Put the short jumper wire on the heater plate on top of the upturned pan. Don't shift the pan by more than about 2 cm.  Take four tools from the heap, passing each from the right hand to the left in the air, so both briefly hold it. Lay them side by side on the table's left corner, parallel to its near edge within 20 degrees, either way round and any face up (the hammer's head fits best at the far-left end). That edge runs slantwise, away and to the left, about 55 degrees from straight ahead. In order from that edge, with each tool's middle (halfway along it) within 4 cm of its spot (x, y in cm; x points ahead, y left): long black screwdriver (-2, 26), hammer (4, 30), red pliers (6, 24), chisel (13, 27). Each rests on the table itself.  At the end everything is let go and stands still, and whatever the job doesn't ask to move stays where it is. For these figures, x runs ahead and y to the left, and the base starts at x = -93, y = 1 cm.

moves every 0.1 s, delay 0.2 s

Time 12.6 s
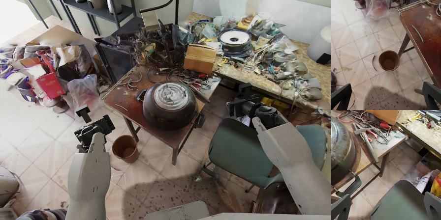C558 R581661365489563576596487524090e617642220 L423657326463576554583500556089e453648194 E488558

B518492508
B518491508
B518491508
B518491508
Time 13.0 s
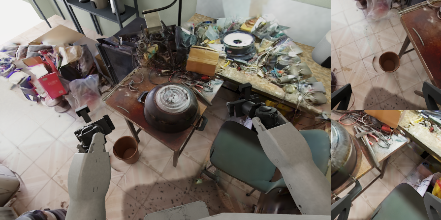C558 R582664364490563577596487523090e615644218 L423660328464576554584500555089e451651196 E488558

B518492509
B518492509
B518492508
B518491508
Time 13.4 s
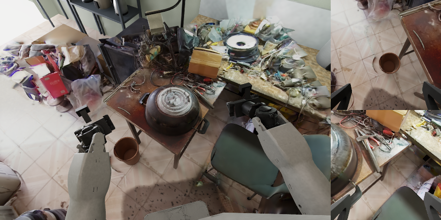C559 R581665362491563577597487522090e613645216 L422660326464576554584500555089e449652194 E488558

B519491508
B519491508
B519491508
B518492508
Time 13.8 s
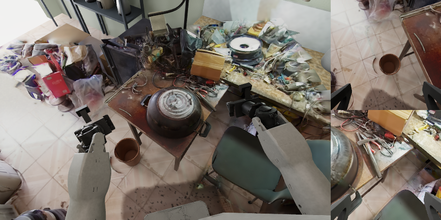C559 R581665365490563577597487523090e614645220 L423660330464576554584500555089e450651197 E488558

B518492508
B518492509
B518491509
B518491508
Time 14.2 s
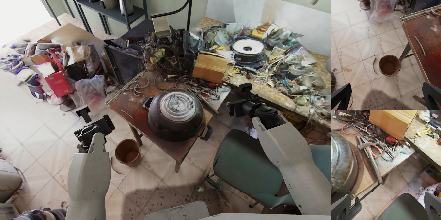C558 R579663364490563577597487523090e612643218 L420659328464576554584500555089e448650196 E488558

B518491508
B518491508
B518492508
B518492508
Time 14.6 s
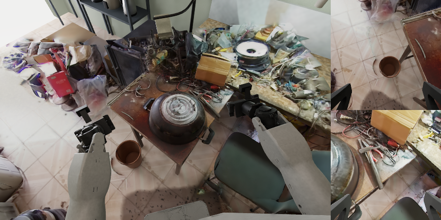C558 R580666363491563577597487522090e612646217 L421662328465576554584500554089e448653195 E488558

B518492508
B518491508
B518491508
B519491509
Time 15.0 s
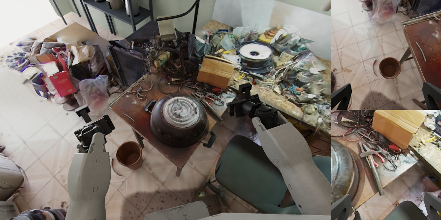C558 R578664363490563577597487523090e611644217 L419659327464576554584500555089e447650195 E488558

B519491509
B519491509
B518491508
B518491508
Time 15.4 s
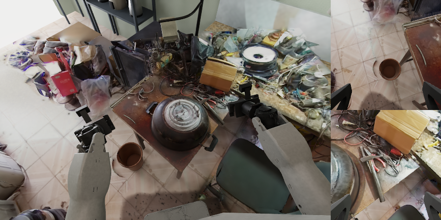C559 R582666365491563577597487522090e614647220 L423662330464576554584500555089e450653197 E488558

B518492508
B518492508
B518492508
B518491508
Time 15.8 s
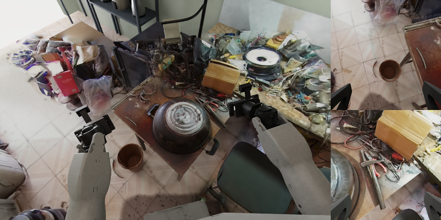C558 R580662367490563577597487523090e613642222 L421657331464576554584500555089e449649199 E488558

B518491508
B518491508
B518491508
B518492508
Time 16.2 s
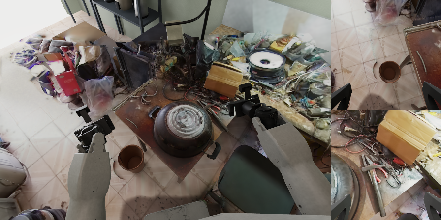C558 R584665362491563577597487521090e615645216 L424661328465576555584500554089e450652196 E488558

B518492509
B518492509
B518491509
B518491508
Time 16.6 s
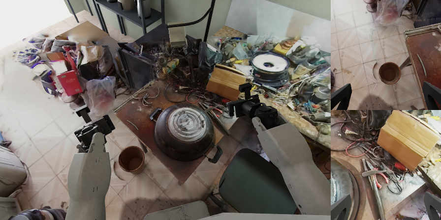C558 R577665361490563577597487523090e610645215 L419661325464576554584500555089e446652192 E488558

B513493505
B509495503
B504497501
hold
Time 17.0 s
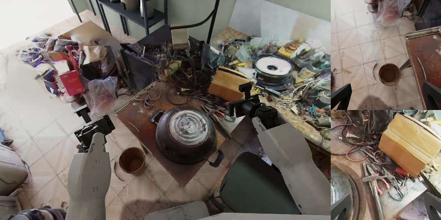C558 R582662365490563577596487523090e616642219 L423657328464576554583500555089e452648195 E488558

hold
hold
L500503501500500500481
L501508502500500500481
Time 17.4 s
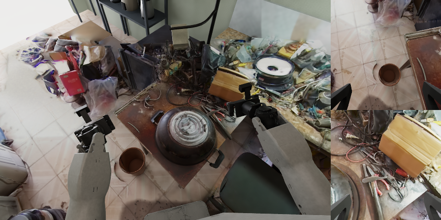C558 R582662364490563577596487523090e616642219 L423657327464576554583500555089e451648195 E488558

L505518508499499499491
L510526514499498497500
L516529519499498496500e521502516
L518526522500498496500e526503520
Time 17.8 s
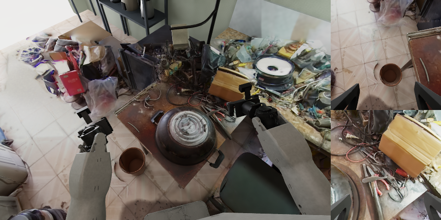C558 R582662364490563577596487523090e616642219 L423664329463577552582501557069e453649197 E488558

L520526523500498495500
L521526524500498495500
L518524524499497496500
L517523525499497496500e527499526
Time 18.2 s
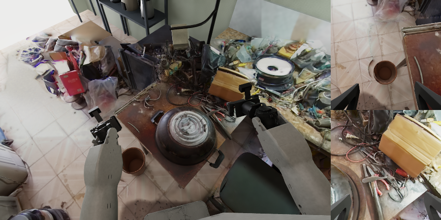C558 R582662364490563577596487523090e616642219 L429675337465579550580497560069e460649204 E488558

L514515519500498496500e525499519
L519516519501498495500
L519519521500497495500
L517526523499497496500
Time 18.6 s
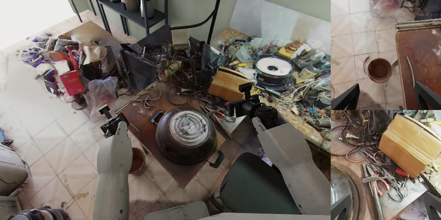C558 R582662364490563577596487523090e616642219 L436683345467581549578494563069e467649212 E488558

L514514519500499497500
L515515519500499497500
L515520520500498496500e516494522
L516526520499497496500e517493524
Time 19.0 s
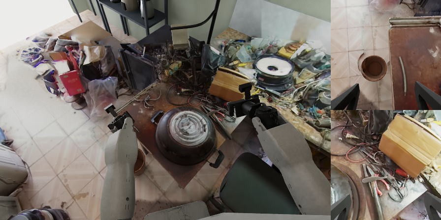C558 R582662364490563577596487523090e616642219 L438691351468583546575492566069e471648219 E488558

L518516516500498496500
L511512512500499497500
L506513509500499497500
L505515507
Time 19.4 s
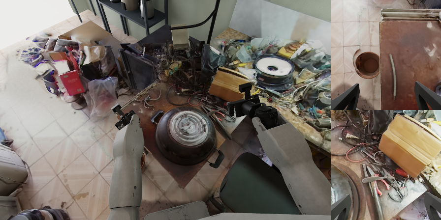C558 R582662364490563577596487523090e616642219 L444700357470585544572490568069e474647225 E488558

L505512506500499498500
L505508506
L506506506501499498500
L505505506
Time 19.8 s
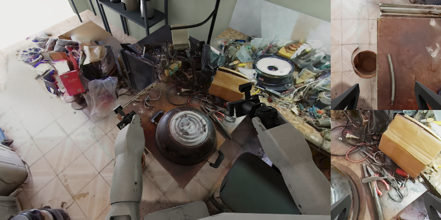C558 R582662364490563577596487523090e616642219 L444705358470586542571490570069e474646228 E488558

L505505505
L505505505500500498500
L505504504
L504501504
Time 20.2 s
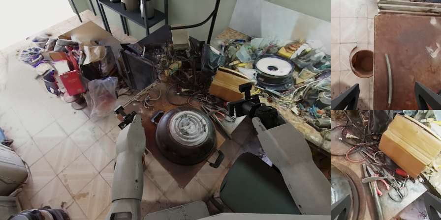C558 R582662364490563577596487523090e616642219 L445708359471586542570489570069e474646230 E488558

L504499503
L503499502
L503499502
L503499502
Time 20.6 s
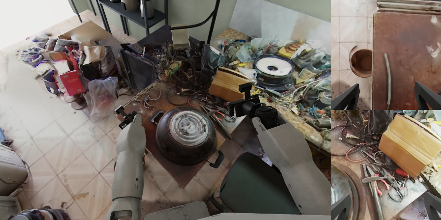C558 R582662364490563577596487523090e616642219 L445709360471586542570489570069e475646230 E488558

L502499502
L502498502
L501498501
hold
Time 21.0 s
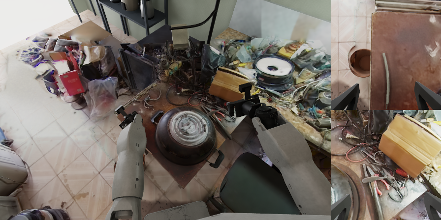C558 R582662364490563577596487523090e616642219 L446709360472586543570488570069e475646231 E488558

hold
hold
L500504500499499501461
L501509501498499501461
L503518501496498503475
